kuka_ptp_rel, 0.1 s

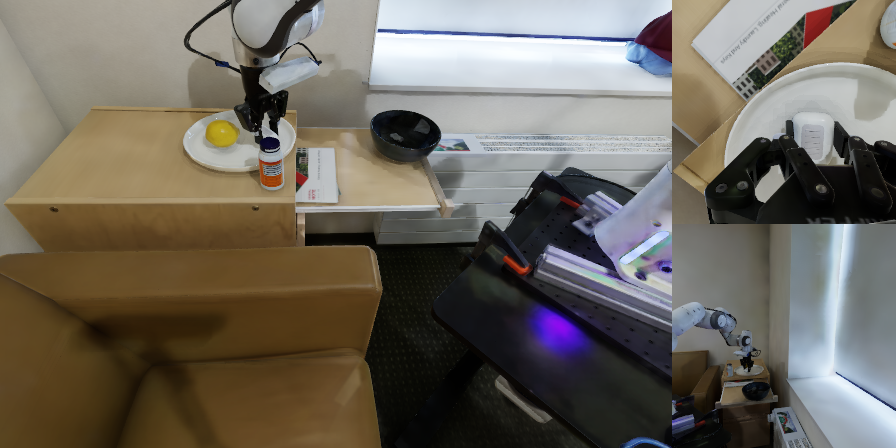R joints 15 62 5 -67 -5 127 11, 709 236 73, -3 0 -100, -13 99 0, 41. Camera 102 619 503, 48 -51 -71, -68 -73 6

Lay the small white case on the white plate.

PTP_REL {A1 0.01, A2 0.45, A3 -0.01, A4 0.20, A5 -0.03, A6 0.23, A7 -0.01}
GRIP(1.1)
